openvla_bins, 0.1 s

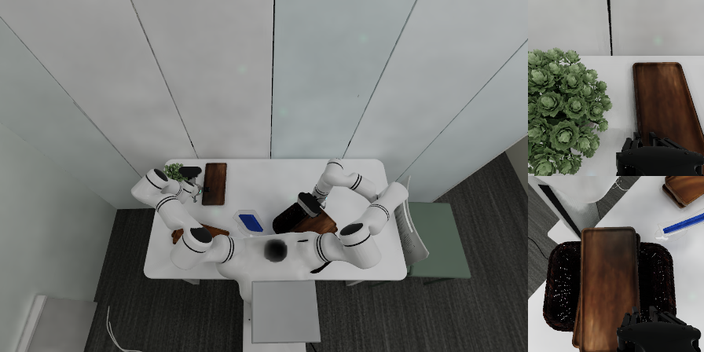R 191 164 1194, -15 57 81, -64 -67 36, 17. L -313 68 1400, 0 3 100, 100 0 0, 14. Camera 1305, -2 -46 -89

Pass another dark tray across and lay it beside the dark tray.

128 130 131 128 128 128 73 134 127 124 128 130 131 73
